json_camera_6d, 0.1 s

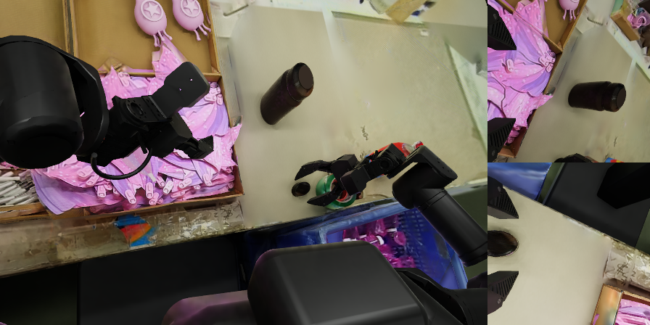R 175 78 956, -66 37 65, -48 -88 1, 69. L -97 -82 649, 21 -19 96, 58 82 3, 86. Camera 859, 37 -23 -90
{"right": {"position": [0.175, 0.078, 0.956], "rotation": [-0.570, 0.308, -0.762, -0.484, -0.875, 0.008], "gripper": 0.069}, "left": {"position": [-0.097, -0.082, 0.649], "rotation": [0.790, -0.546, -0.278, 0.576, 0.817, 0.034], "gripper": 0.086}}

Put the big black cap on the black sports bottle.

{"right": {"position": [0.176, 0.079, 0.957], "rotation": [-0.570, 0.306, -0.762, -0.485, -0.875, 0.011], "gripper": 0.069}, "left": {"position": [-0.097, -0.082, 0.649], "rotation": [0.790, -0.547, -0.278, 0.577, 0.816, 0.035], "gripper": 0.086}}
